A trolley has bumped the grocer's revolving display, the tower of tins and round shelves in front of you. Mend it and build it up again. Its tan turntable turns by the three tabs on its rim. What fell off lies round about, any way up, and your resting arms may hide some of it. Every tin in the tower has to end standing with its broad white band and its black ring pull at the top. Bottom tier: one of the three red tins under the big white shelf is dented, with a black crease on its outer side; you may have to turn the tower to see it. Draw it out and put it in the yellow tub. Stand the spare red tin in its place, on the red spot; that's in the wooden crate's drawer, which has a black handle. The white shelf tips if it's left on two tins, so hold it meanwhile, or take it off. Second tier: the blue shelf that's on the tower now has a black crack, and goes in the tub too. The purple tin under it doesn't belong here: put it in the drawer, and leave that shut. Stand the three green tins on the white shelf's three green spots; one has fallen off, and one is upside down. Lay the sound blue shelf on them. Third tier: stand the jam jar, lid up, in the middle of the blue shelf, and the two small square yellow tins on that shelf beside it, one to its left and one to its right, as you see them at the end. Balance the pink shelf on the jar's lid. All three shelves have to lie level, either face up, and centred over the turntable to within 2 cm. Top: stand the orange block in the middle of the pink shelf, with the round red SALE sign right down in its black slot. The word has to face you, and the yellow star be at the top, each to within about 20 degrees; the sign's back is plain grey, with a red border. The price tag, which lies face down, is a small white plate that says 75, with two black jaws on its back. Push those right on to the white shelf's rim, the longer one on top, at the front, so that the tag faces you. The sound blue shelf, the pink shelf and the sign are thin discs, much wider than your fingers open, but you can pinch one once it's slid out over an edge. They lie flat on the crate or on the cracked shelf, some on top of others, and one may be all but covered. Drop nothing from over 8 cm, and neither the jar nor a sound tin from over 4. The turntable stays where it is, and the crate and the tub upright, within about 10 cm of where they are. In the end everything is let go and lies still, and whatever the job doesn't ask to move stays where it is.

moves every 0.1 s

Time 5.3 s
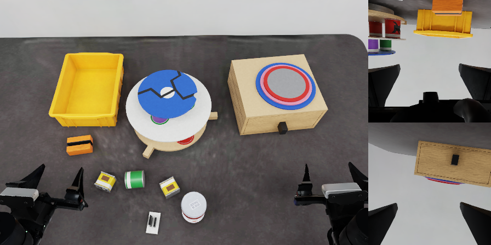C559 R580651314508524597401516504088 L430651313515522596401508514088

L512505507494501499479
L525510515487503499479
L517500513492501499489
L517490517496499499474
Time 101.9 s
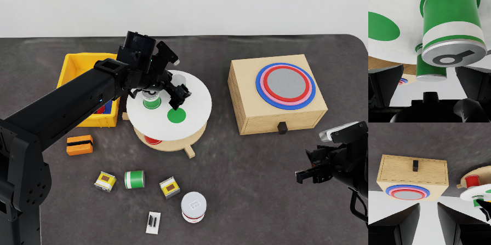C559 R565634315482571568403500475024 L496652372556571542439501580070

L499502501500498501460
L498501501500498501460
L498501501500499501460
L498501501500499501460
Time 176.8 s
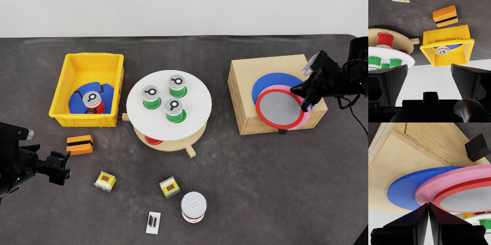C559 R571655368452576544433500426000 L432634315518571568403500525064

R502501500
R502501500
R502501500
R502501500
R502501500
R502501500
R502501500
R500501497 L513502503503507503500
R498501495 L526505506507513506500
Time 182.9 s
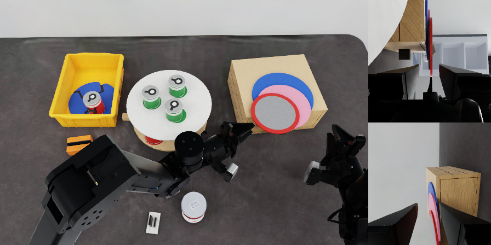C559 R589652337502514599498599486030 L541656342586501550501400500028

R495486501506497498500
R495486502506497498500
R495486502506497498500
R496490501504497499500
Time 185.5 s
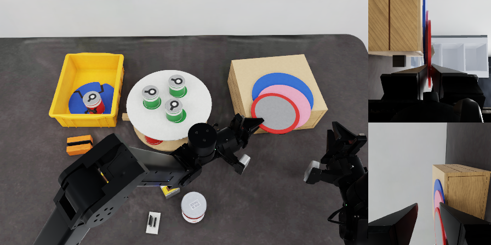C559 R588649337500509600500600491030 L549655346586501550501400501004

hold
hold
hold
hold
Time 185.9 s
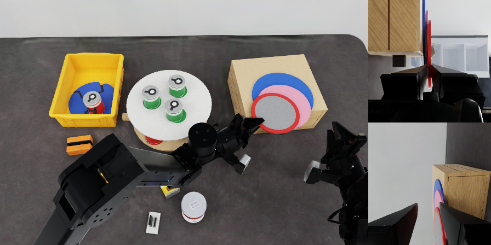C559 R588649337500509600500600491030 L549655346586501550501400501004

hold
R489493494 L498490500
R477487488 L495480499499500499497
R473489484499501500506 L484475495498499497497
R474495483497502501506 L473476492496499496497
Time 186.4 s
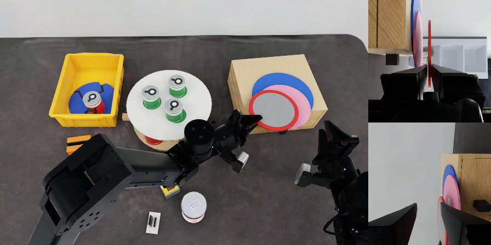C559 R580642334498506600500600494032 L546650345586502551501400502004

R481498487496502501500 L475483493496499496497
R487504492496503500500 L474483493496499495497
R489507496497503500500 L470483489496500495497
R488504498 L467479489496500494497
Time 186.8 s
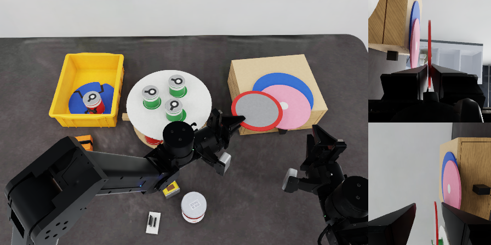C559 R571642330498509600500600491035 L533645342584504554498400510004

R494502499 L480483493498500495497
R496506502501502500505 L480485492497500495497
R494511506501501500505 L473486488496500495497
R493512507 L467481489495500494497
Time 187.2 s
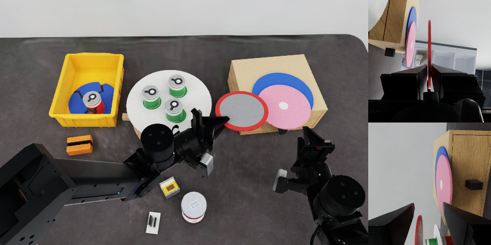C559 R568647332499511599501599489040 L523640339583503556494401515004

R496502505503501501500 L479484492497500495497
R497506508503501501500 L480487491497501496497
R495517513 L473488489496500496497
R494519514503501501500 L469484489496500495497
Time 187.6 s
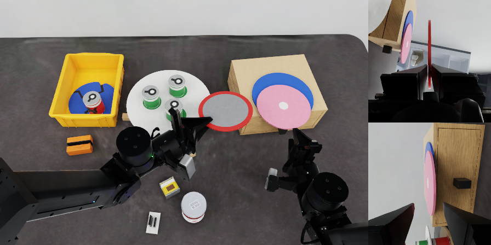C559 R566655335499514599501599486040 L512636335582502557490402519004

R496504511506501501500 L479487492497500496497
R499495505506501501500 L484491492497501497497
R501494501503501501500 L484493492496501497497
R501497499 L485491493497501496497
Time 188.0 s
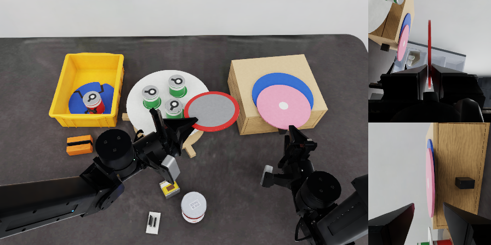C559 R564655338499509600500600491040 L505633333581502558487404523004

L488492494498501497497
R502501499 L491493495498501498497
R502500499 L492494496
L493495496499501498497
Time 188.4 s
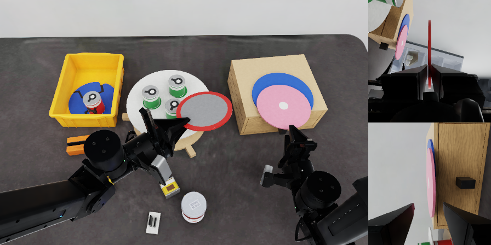C559 R565654338499509600500600491040 L501631332581503559485404525004

L494495496
L494494496499501497497
L494494496499501497497
L496495496
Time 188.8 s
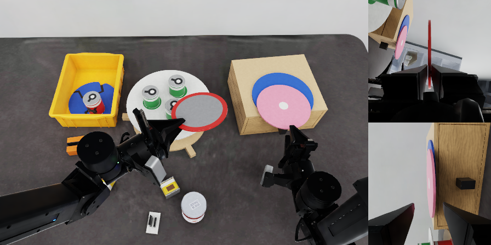C559 R565654337500509600500600491040 L499630331581502559484405526004

L499495497
L501497498
L501497498
L501496498
L501496498
L500497499
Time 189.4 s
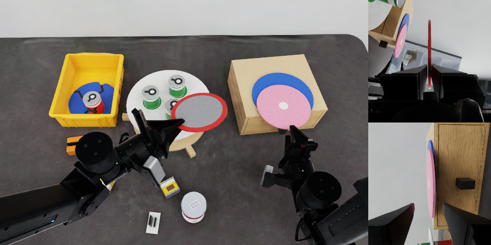C559 R565654337500509600500600491040 L499630331581502559483405527004

L500497499
L500498500
hold
hold
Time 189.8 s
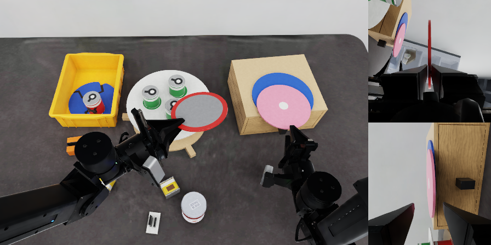C559 R565654337500509600500600491040 L499629330581501558483405526004

hold
hold
R500500506 L489502505500493502497
R500500511 L478504509499485503497
R499499514 L471505513499479504497
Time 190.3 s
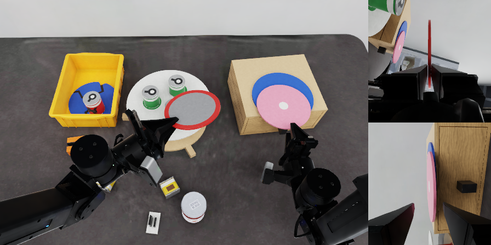C559 R566654340501509600500600491040 L494630332575502566481405524004

R498500514 L471507514499478505497
R497500514 L471507513499478506497
R497500515 L470507513499478506497
R498500509 L470506513499478506497
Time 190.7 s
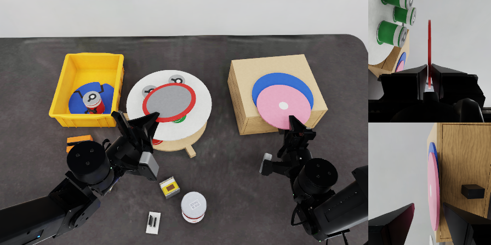C559 R566654344501509600500600491040 L485631336557506582481404521004

R498501504 L470506512499479506497
R497500501 L470505512499479506497
R497500501 L470506512499479507497
R497499501501499500460 L470506511499479507497
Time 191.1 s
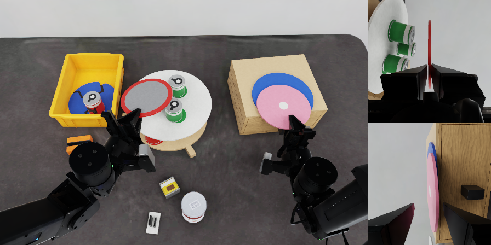C559 R566655345501510600500600490033 L472634341529512595483403517004

R498499501501499500460 L470504511500479507497
R498498501501499500476 L471505512500479507497
R498498501 L471507512500479507497
R499502500 L470511511500479507497
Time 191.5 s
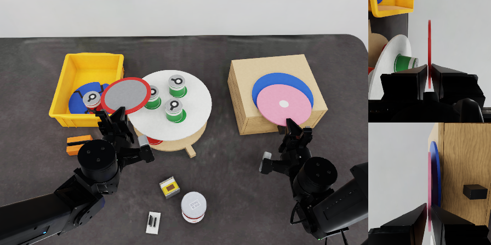C559 R565654345501508600499600492004 L462639344503515599488402515004

R499502500 L469513511501479507497
R499502500 L472519510501481506497
R499502500 L476523509501483506497
L481520507501486504497
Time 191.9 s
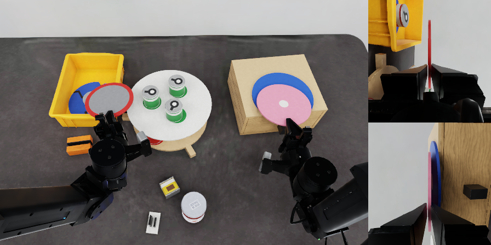C559 R565654345501508600500600492004 L453649348480516597494401515004

L484517505502489503497
L488514505502491502497
L490513504502493502497
L492510503502494502497
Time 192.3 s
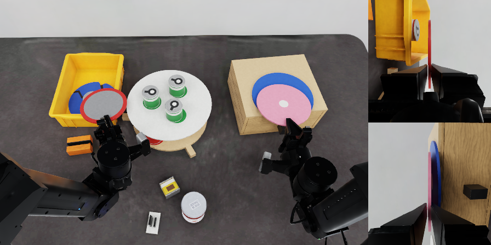C559 R565654345501508600500600492004 L449656349470514594496401514004

L494507502502495501497
L496503501501496501497
L497503501
L497505501
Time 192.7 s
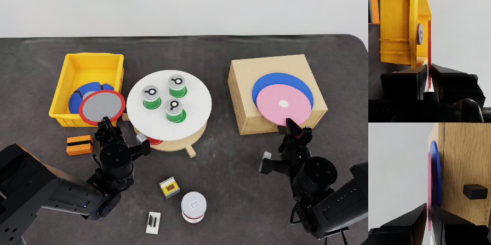C559 R565654345501508600500600492004 L447658350467513594496401513004

L498506501
L498506500
L499506500
L499503500
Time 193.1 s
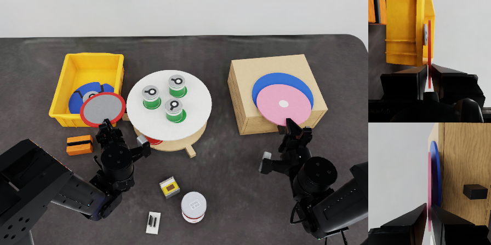C559 R565654345501508600500600492004 L447661350467513593496401513004

hold
hold
L498499500500499501540
L499500500500499501540
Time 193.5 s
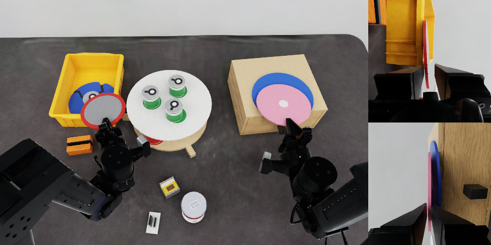C559 R565654345500508600500600492004 L447661350467513593496401512014

L499500500500499500533
L499500500500499500513
hold
hold
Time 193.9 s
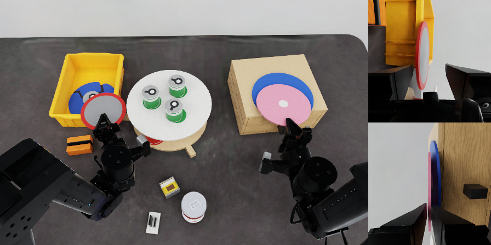C559 R565654345500508600500600492004 L447661350466513593496401512047

hold
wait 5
R501490500 L505500488
R501481500 L509500476
R510472500501503500497 L507493477
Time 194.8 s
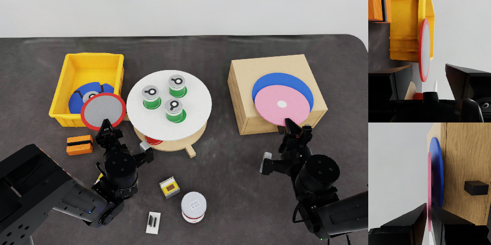C559 R564652345498512599501599488004 L449660345466513593496401512047

R520462501504506500497 L503486485
R523461502506508500497 L501485491
R524462502506508500497 L504488492499501501500
R526460501506508501497 L506487492
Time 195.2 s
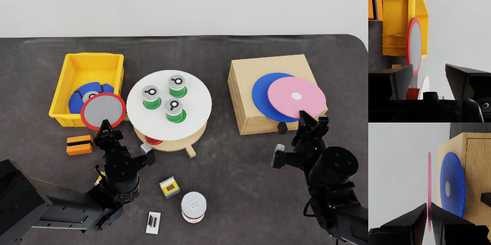C559 R571642344504511599500599489004 L451654341467512593496401511047

R529455501507508501497 L509485493499502501500
R520466501506506501497 L505491496
R520467501506507500497 L513492494500503501493
R524461500506508500497 L522491489500504501493
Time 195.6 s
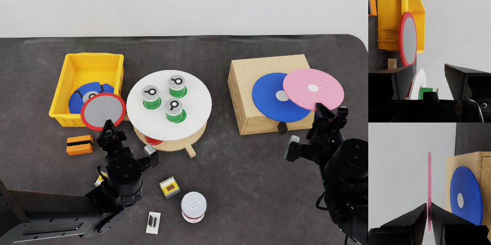C559 R578634344509511599500599489004 L456650339469512594497401512042

R530452500508509500497 L529487487501506500500
R521464500507507500497 L517492492500503500500
R520466499507506500497 L520496495500503500500
R524459499507507500497 L529496495501505500500
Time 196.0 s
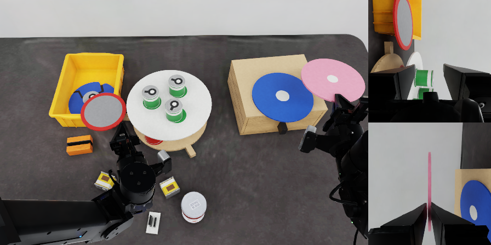C559 R585626344514509599499600491004 L465647335475511596497401511040

R529449498509509499497 L537496494501507500500
R521461498508507499497 L523497497501504500500
R520466498507506499497 L523498499501503501492
R522461498507507499497 L530499499501504501492
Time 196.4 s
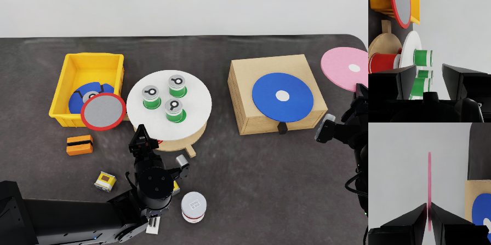C559 R591618344519508598499600492004 L474646334480511597498401510037

R526452497509508498497 L539498498501507500500
R519461497508506498497 L524499499501505500500
R511475497507504499497 L524500501501504500500
R506481498506503499497 L533500502501505500500
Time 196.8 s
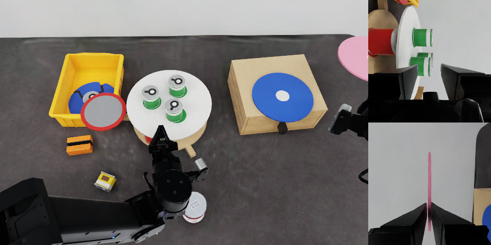C559 R596611344523506597499600494004 L487646334488509599499400509033

R506480498507504499497 L540500501501507500500
R506480498507504499497 L526501500501505501500
R506479498507503499497 L525501501501505501500
R506479497507504499497 L533501502501506500500
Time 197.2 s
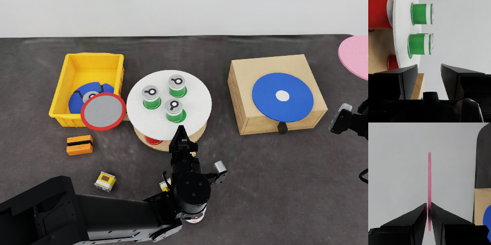C559 R596610344523505597499600495004 L497647335493508599500400508033

R505482498506503499497 L540501502502507500500
R503489499504502500497 L527501501501505500500
R502495499 L526501501501505500493
R502498499 L533502503501506500493
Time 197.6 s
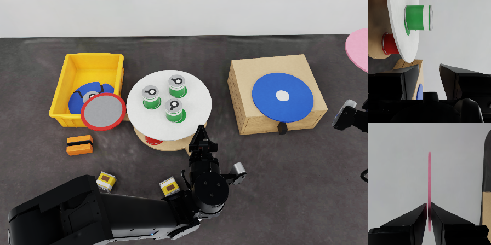C559 R597606344525500597500600500004 L510647335500507600499400507028

L540504502501507501500
L527503501501505501500
L526504501501505502500
L532505503501505501500
